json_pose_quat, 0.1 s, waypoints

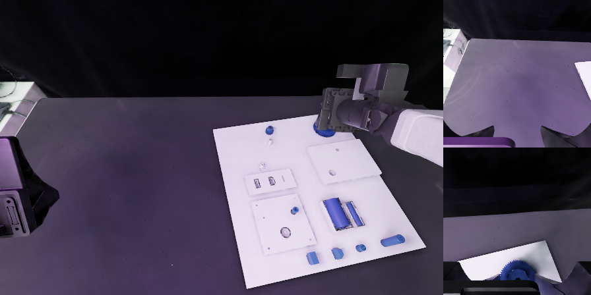R 570 -321 32, 75 -9 -66, -12 -99 0, 54. L 332 256 214, 74 2 -68, 1 -100 -2, 73. Camera 215 6 491, 55 -5 -84, -8 -100 1
{"right": {"position": [0.570, -0.321, 0.032], "rotation": [0.025, 0.908, -0.056, 0.413], "gripper": 0.054}, "left": {"position": [0.332, 0.256, 0.214], "rotation": [0.013, -0.916, -0.001, -0.402], "gripper": 0.073}}

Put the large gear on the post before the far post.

{"right": {"position": [0.570, -0.322, 0.032], "rotation": [0.025, 0.909, -0.056, 0.413], "gripper": 0.011}, "left": {"position": [0.332, 0.256, 0.213], "rotation": [0.014, -0.916, -0.001, -0.401]}}
